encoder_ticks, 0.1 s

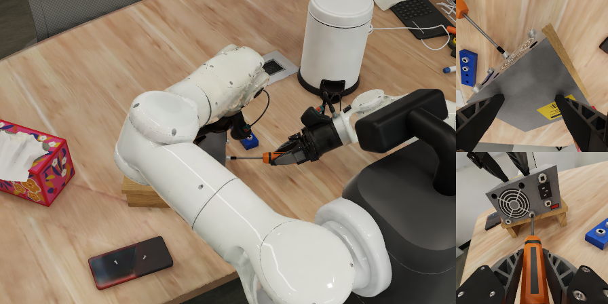R joints -60 -33 34 -85 61 10 38, 453 -125 75, 36 83 -43, 79 -51 -33, 24. L joints -12 -77 25 -79 9 -3 -68, 532 24 165, 37 13 -92, -30 95 1, 75. Camera -272 488 1072, 58 -38 -72, -55 -84 1
1370,1673,2432,1084,2743,2162,2486,24,1913,1176,2332,1145,2152,2015,1274,75

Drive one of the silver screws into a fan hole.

1358,1695,2434,1066,2735,2138,2478,0,1924,1179,2336,1142,2148,2014,1276,74
